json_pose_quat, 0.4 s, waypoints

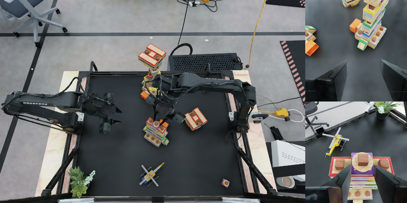R -38 -7 221, -62 44 -65, 58 82 0, 31. L -4 180 190, -1 -70 -72, -100 1 0, 45. Camera -295 17 1010, 41 0 -91, 0 -100 0
{"right": {"position": [-0.038, -0.007, 0.221], "rotation": [0.399, -0.275, -0.865, -0.128], "gripper": 0.031}, "left": {"position": [-0.004, 0.180, 0.190], "rotation": [0.269, 0.652, -0.657, 0.265], "gripper": 0.045}}

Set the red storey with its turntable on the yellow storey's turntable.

{"right": {"rotation": [0.393, -0.276, -0.867, -0.130], "gripper": 0.043}, "left": {"rotation": [0.271, 0.653, -0.657, 0.264], "gripper": 0.046}}
